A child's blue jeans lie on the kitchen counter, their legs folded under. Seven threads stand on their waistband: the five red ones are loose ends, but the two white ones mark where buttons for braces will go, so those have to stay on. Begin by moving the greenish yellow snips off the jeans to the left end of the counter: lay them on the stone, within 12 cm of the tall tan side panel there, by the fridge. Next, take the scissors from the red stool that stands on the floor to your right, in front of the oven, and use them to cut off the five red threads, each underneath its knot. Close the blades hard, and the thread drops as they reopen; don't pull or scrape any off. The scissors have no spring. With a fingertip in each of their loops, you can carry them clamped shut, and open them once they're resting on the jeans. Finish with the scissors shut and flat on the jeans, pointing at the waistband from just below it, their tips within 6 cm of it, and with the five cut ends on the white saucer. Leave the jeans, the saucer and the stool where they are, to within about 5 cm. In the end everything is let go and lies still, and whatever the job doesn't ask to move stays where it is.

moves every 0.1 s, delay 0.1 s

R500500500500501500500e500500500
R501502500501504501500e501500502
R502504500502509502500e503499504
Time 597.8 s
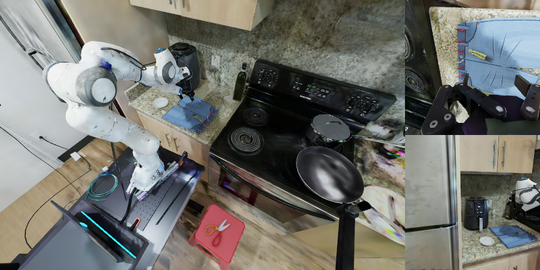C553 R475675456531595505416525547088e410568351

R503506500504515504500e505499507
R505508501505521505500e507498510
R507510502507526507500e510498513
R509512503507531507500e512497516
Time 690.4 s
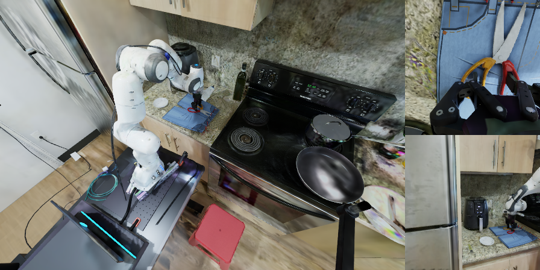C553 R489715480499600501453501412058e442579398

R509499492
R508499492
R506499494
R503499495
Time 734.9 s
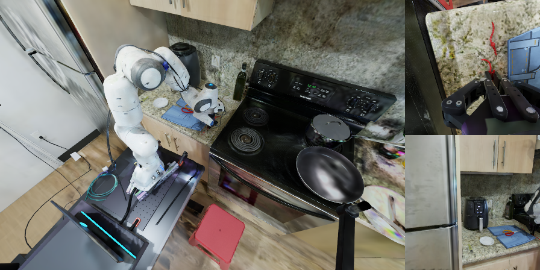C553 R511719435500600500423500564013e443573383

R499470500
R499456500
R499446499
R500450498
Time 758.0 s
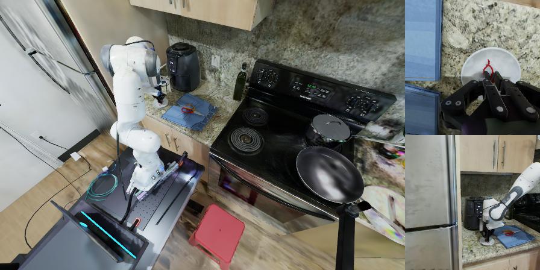C553 R412715498500600500408500538016e429579404

R500477499
R500455499
R500450497
R500452493
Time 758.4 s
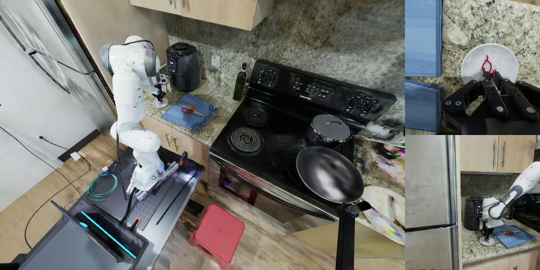C553 R412711500500600501408500540016e429579403

R500467489
R500482487498497501500
R500492488498497502500
R500496488498497502500
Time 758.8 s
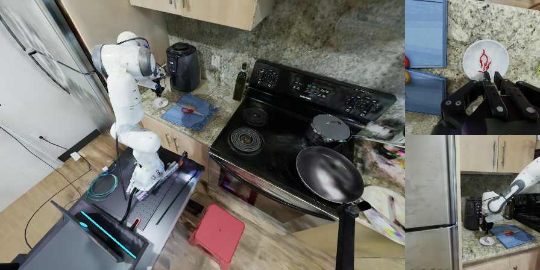C553 R412702501502600502408501540016e426576398

R500497488498497502500
R499497488498497502500
R500497489498498501500
R500496491
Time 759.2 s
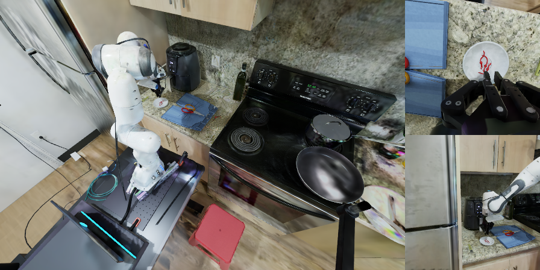C553 R412702499500600501408500539016e426575397

R500496494
R500497497
hold
hold
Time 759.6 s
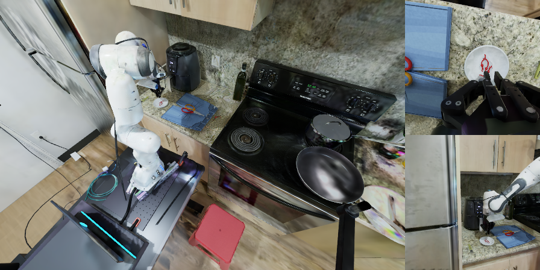C553 R412701497500600500408500538016e426575395

hold
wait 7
R516502503500503501500e504501502
R560502506500512501500e514503503
R623503504500523501500e527505503
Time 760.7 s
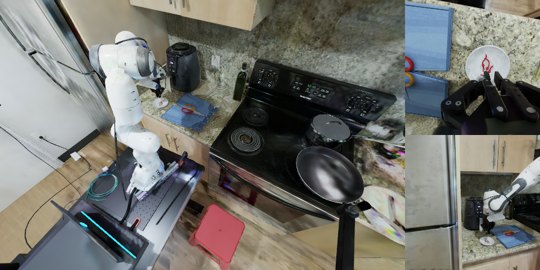C553 R414701497500600500408500540016e427574395

R610503503500520501500e525505504
R650503490500527502500e534507503
R599503492500519502500e524506504
R638504471500527501500e533508501
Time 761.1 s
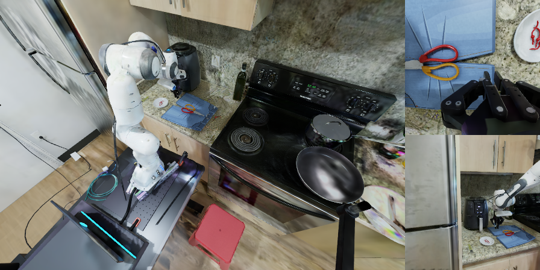C553 R453701495500600500421500561016e434575394

R669504444499534501500e540510497
R634503452499527501500e533508498
R641503432500527501500e535509495
R620503429500526500500e531509494
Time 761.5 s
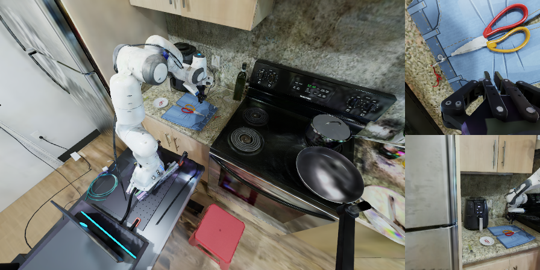C553 R499701479500600500444499583016e443576391

R594502439500521500500e525508495
R557502463499513500500e517506499
R523503489499505500500
R504503507
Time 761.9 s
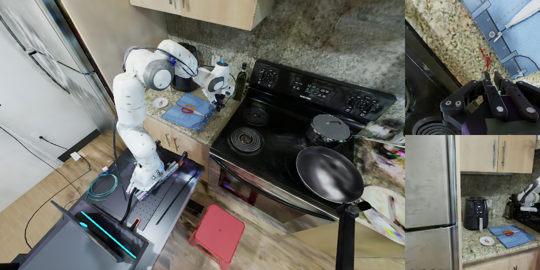C553 R528701459500600501462500593016e450577388

R498503511
R500502509
R502502506
R503503504
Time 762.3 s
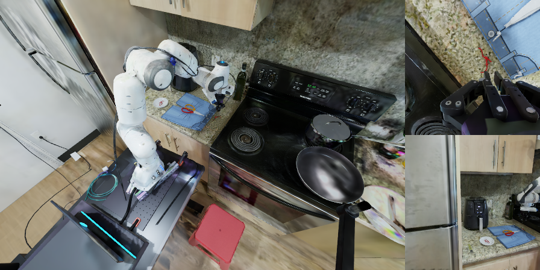C553 R527701460500600501462500592016e450578389

R503502502
R502502501
hold
hold
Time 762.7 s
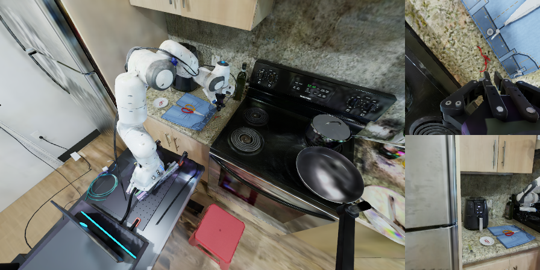C553 R528702461500600500462500593016e451578390

hold
hold
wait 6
R499506498500506500500
R498514498500512500500
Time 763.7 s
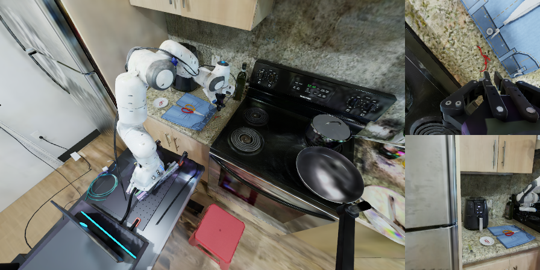C553 R528702461500600500463500593016e451579390

R497525498500514500500
R497532499500512500500
R499534501501509499500
R500530502502507499500
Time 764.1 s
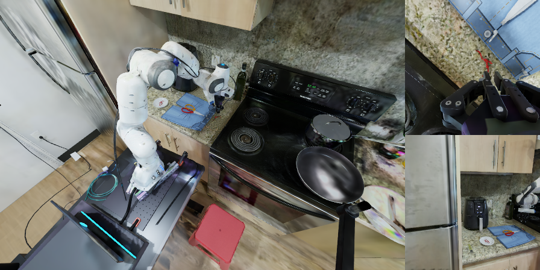C553 R527707460499600499475501597016e452580392

R501525502502504498500
R502520502502502498500
R501517502
R501515502
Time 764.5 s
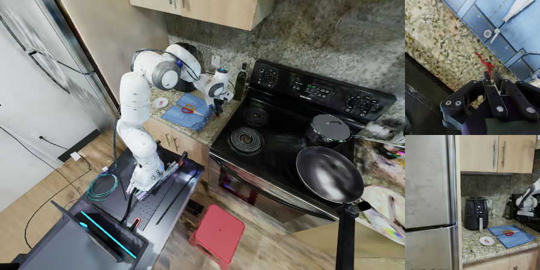C553 R527713460499600498479501598016e454582394

R501512502
R501512502
R502513502
R502514502
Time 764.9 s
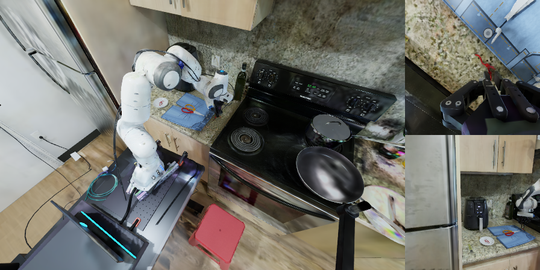C553 R527716461499600498479501598016e455583395

R501512502
R501509502
R501506502
R501504502
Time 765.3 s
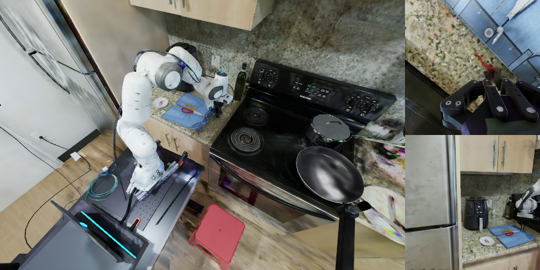C553 R527718461499600498479502598016e456584396

R501504502
R501504501
R500503500
hold
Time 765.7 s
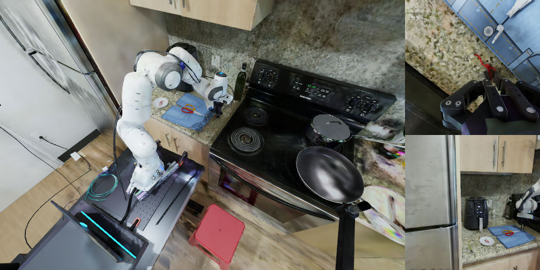C553 R527719461500600500479501598016e456584396

hold
hold
hold
R500500500500500501483
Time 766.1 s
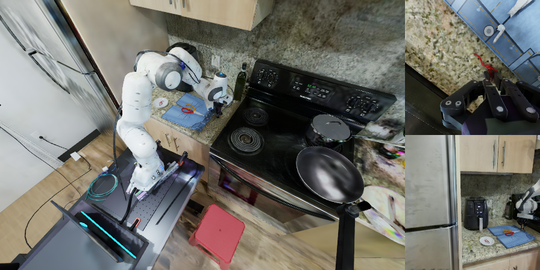C553 R527719461501600500479500598016e456584396

R500500500500500501483
R500500500500500501486
R500500500500500500493
R500500500500500500493
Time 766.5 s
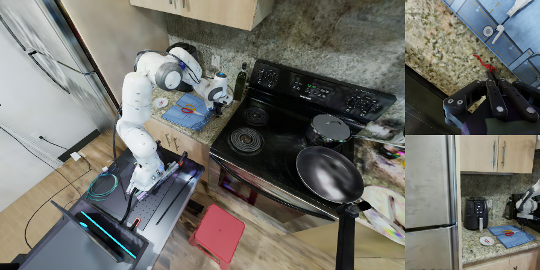C553 R527719461500600500480500598007e456584396

R500500500500500500493
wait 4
R500484500
R500468500
R500453499
R498442498
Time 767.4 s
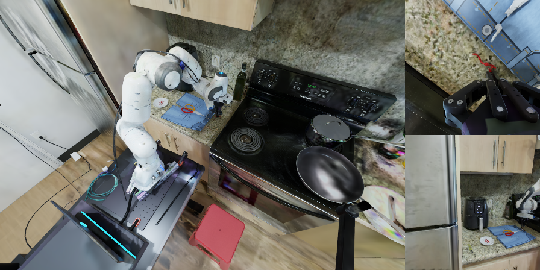C553 R528716462501600501480499598007e455583395

R497446497
R496456496
R496472495
R496485495
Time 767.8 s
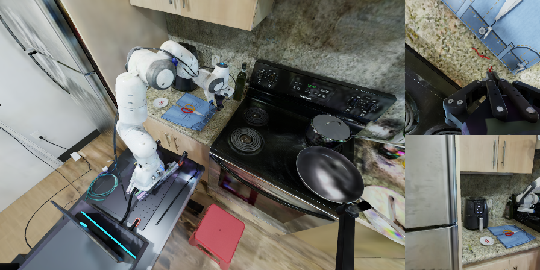C553 R528703462501600502480499598007e451579391

R497493496
R497496496
R497496496
R497496497
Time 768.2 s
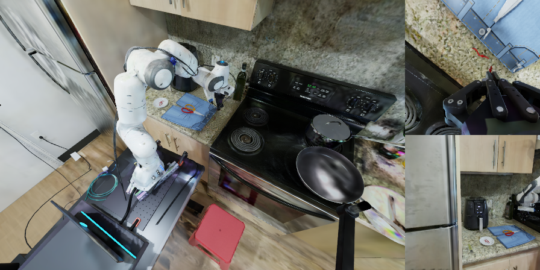C553 R528701462501600501480499598007e450578390

R498496497
R499495498
R500496499
R500497500
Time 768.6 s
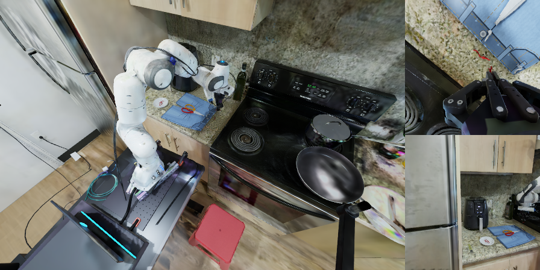C553 R527700461500600500480500598007e450578390

hold
hold
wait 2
R486501505500498500493
R472501509500496500493
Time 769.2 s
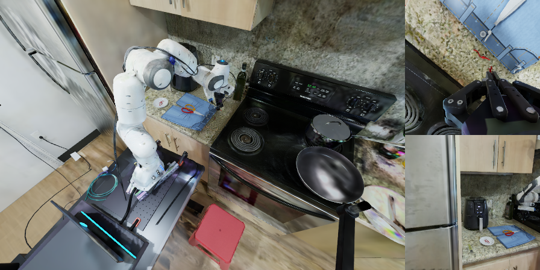C553 R527700461500600500480500598007e449577389

R465501510500495500493
R456500511500494500493
R453499510500495499493
R452499509500495499493
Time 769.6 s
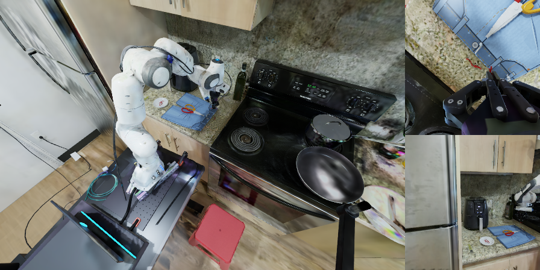C553 R518700465499600500474500597007e446577389

R452499509501495498493
R452500509501494498493
R454500509501494498493
R454501510502495497493
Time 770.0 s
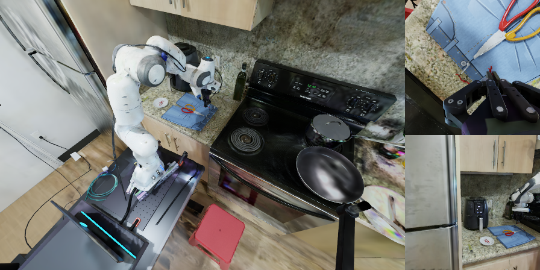C553 R503700469498600499468501595007e441574388

R455501510502495497493
R455501510502495497493
R455501511502495497493
R456501511502495497493
